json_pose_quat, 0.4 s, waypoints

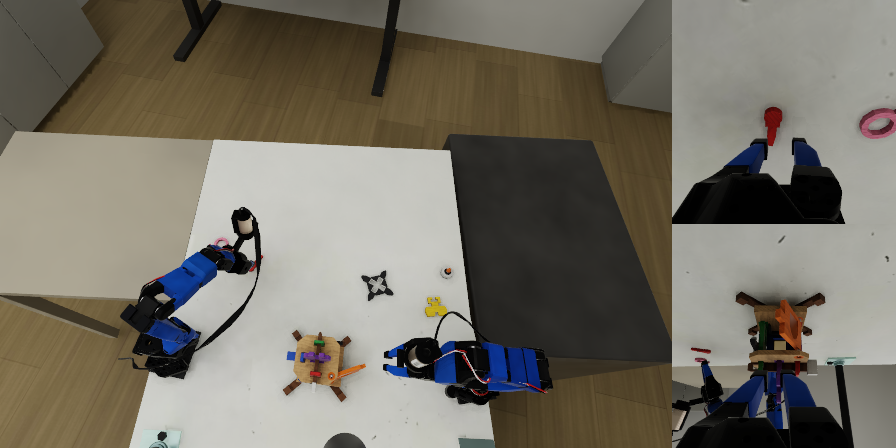R -6 -128 143, 0 74 -67, -100 0 0, 15. L 211 205 45, 36 -18 -92, 45 89 0, 23. Camera -90 -19 824, 47 2 -88, 8 -100 2
{"right": {"position": [-0.006, -0.128, 0.143], "rotation": [0.286, -0.645, 0.648, 0.287], "gripper": 0.015}, "left": {"position": [0.211, 0.205, 0.045], "rotation": [0.198, 0.228, 0.952, -0.046], "gripper": 0.023}}

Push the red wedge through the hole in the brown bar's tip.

{"right": {"rotation": [0.285, -0.645, 0.648, 0.286], "gripper": 0.014}, "left": {"position": [0.206, 0.202, 0.012], "rotation": [0.204, 0.202, 0.956, -0.059], "gripper": 0.024}}
